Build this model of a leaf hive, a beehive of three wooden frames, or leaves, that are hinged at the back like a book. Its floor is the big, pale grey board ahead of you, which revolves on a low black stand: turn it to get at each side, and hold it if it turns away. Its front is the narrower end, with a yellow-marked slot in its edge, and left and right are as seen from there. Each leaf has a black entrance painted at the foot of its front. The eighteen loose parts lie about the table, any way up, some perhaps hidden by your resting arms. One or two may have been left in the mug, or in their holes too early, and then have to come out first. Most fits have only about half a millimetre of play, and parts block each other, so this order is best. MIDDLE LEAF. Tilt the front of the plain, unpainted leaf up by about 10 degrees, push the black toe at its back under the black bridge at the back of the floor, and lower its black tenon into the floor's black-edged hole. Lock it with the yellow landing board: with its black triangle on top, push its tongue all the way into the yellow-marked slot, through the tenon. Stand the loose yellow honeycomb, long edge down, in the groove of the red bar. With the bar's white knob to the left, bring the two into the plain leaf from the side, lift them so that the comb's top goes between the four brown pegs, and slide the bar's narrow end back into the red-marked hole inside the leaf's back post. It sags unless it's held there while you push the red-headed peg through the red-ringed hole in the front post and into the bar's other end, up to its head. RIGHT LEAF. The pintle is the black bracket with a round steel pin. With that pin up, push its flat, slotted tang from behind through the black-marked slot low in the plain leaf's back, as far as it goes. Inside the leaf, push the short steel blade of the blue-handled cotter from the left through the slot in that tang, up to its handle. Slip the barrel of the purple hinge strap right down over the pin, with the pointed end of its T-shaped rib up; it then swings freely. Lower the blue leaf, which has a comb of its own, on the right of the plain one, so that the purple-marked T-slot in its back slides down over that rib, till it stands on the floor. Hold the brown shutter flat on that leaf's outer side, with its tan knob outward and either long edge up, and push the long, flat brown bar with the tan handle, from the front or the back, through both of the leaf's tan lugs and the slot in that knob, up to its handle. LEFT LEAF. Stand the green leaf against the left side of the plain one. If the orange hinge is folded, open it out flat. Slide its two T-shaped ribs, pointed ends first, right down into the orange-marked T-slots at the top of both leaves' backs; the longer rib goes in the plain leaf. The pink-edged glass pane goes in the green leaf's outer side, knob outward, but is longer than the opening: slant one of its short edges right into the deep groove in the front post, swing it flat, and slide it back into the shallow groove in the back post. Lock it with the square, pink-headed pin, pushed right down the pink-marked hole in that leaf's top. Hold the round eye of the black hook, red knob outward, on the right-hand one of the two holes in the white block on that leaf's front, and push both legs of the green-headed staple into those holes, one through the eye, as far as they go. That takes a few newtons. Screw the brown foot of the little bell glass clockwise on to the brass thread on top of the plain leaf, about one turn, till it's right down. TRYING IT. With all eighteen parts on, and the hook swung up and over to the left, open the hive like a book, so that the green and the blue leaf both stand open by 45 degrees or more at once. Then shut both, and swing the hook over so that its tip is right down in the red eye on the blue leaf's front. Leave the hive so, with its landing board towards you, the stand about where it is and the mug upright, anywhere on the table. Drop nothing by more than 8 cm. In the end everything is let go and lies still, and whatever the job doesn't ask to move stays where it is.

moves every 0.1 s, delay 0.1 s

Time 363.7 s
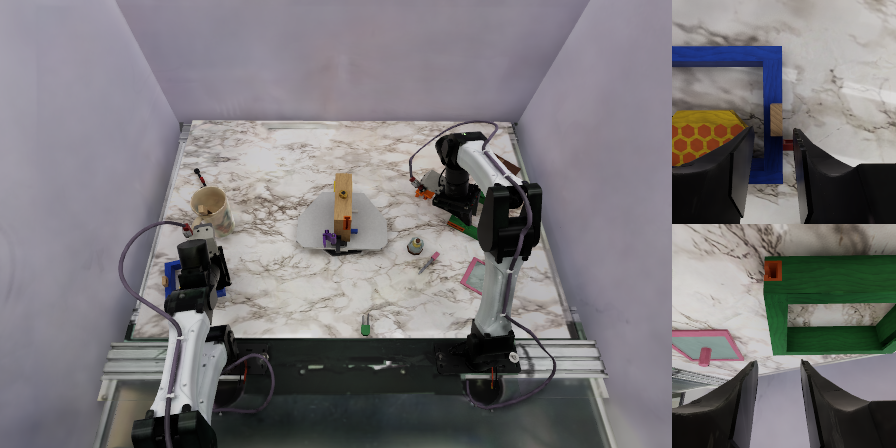C560 R594724382523596485552501585035 L425727342482570569597500525031

hold
R500498501
R500498502
R500498502
R500498502
R500498502
R500498502
R500498502
R500498502
R500498502
R500498502
R500498502
R500498502
R500498502 L499502502
R500499502 L498504505500500501500
R500498501 L498505507
R500498501 L497505507
L497506508501499501500
L497506508
